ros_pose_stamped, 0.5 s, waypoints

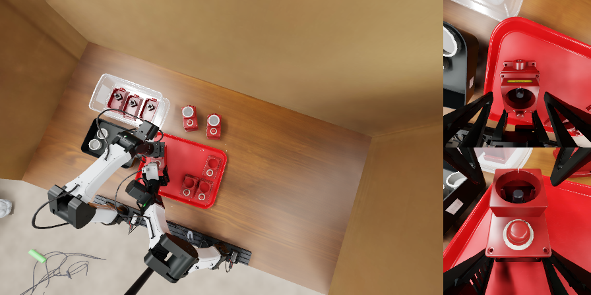R 258 163 24, 67 26 -70, 37 -93 0, 67. L 329 194 79, -4 0 -100, 36 -93 -2, 81. Camera 365 -132 944, 10 4 -99, 34 -94 0
right_pose: {position: {x: 0.2578, y: 0.1627, z: 0.0236}, orientation: {x: -0.905, y: -0.171, z: -0.382, w: 0.074}}
right_gripper: {position: 0.0668}
left_pose: {position: {x: 0.3290, y: 0.1939, z: 0.0794}, orientation: {x: -0.983, y: -0.182, z: 0.019, w: 0.006}}
left_gripper: {position: 0.0813}

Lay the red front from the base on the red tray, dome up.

right_pose: {position: {x: 0.2577, y: 0.1627, z: 0.0237}, orientation: {x: -0.905, y: -0.171, z: -0.382, w: 0.074}}
right_gripper: {position: 0.0256}
left_pose: {position: {x: 0.3231, y: 0.1895, z: 0.0661}, orientation: {x: -0.983, y: -0.184, z: 0.021, w: -0.001}}
left_gripper: {position: 0.0821}
